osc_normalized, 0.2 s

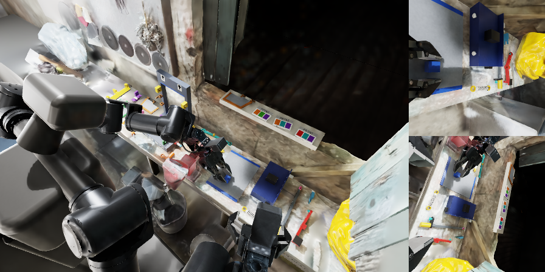R 259 -442 234, 78 27 -57, 35 -93 4, 107. L 400 -241 36, 4 -77 -64, -100 -7 2, 34. Camera 12 -461 824, 48 41 -77, 65 -76 0

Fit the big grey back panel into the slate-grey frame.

[0.000, 0.000, 0.000, 0.000, 0.000, 0.000, -1.00, 0.006, -0.014, -0.011, 0.003, -0.006, -0.001, 0.36]
